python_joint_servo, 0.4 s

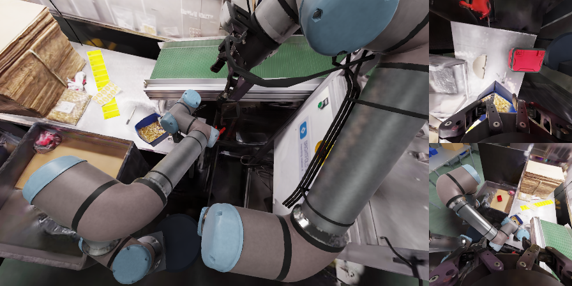R joints 66 -93 45 -35 -64 70, 380 -119 639, 9 43 -90, 99 -9 6, 88. L joints 48 -70 96 -107 -71 -116, 562 22 124, 10 36 -93, -96 28 0, 46. Camera 80 2 980, 38 -21 -90, -24 -96 12
right.servo_j([1.158, -1.631, 0.782, -0.618, -1.115, 1.224])
right.gripper.move(0.088)
left.servo_j([0.837, -1.214, 1.683, -1.869, -1.236, -2.028])
left.gripper.move(0.046)

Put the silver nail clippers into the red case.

left.servo_j([0.796, -1.183, 1.664, -1.864, -1.225, -2.055])
